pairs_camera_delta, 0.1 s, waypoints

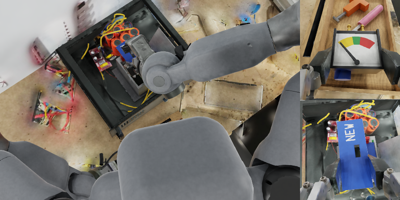R -50 -123 1140, -27 -20 94, 80 -59 10, 42. L -3 185 1250, 63 -24 74, 57 79 -23, 60. Camera 1293, 0 -28 -96

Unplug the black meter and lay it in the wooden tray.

R: position x=+0 y=+0 z=+1 rotation rx=+0.4 ry=+0.2 rz=+0.2 grip=-42 | L: position x=-2 y=+3 z=+10 rotation rx=+0.0 ry=-0.3 rz=+0.2 grip=-41
